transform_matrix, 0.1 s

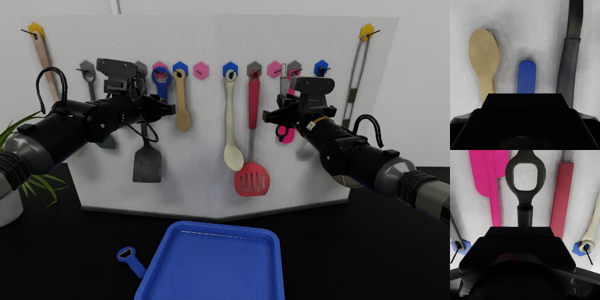R 544 -182 417, 97 16 17, -16 99 -1, 16. L 559 132 408, 96 -26 -12, 26 97 0, 37. Camera 1 -12 549, 90 -4 -43, -5 -100 0
right matrix: 0.168 -0.163 0.972 0.544 0.017 0.987 0.162 -0.182 -0.986 -0.011 0.168 0.417; gripper: 0.016
left matrix: -0.115 0.258 0.959 0.559 0.034 0.966 -0.256 0.132 -0.993 0.003 -0.119 0.408; gripper: 0.037

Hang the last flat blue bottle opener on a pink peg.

right matrix: 0.159 -0.169 0.973 0.544 0.031 0.986 0.166 -0.179 -0.987 0.003 0.162 0.414; gripper: 0.000
left matrix: -0.115 0.263 0.958 0.536 0.025 0.965 -0.262 0.137 -0.993 -0.007 -0.117 0.410
